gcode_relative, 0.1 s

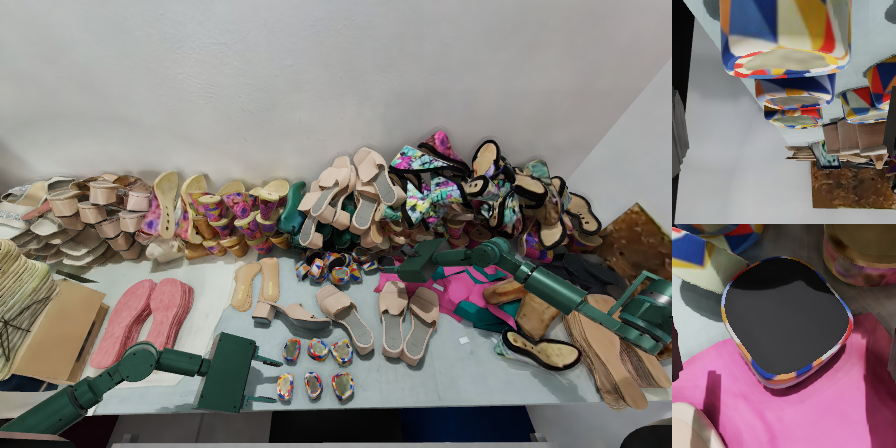R 541 -196 64, 42 51 -75, 74 -67 -4, 76. L 196 153 66, -6 -81 -59, 100 -6 -2, 72. Base. Camera 60 -1 836, 64 0 -77, 0 -100 0

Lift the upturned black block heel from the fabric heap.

T1 G91 G1 X0.3 Y1.0 Z-0.9 A-0.1 B0.2 C-0.1 S76.1
T2 G91 G1 X0.0 Y0.0 Z0.0 A0.0 B0.0 C0.0 S71.2
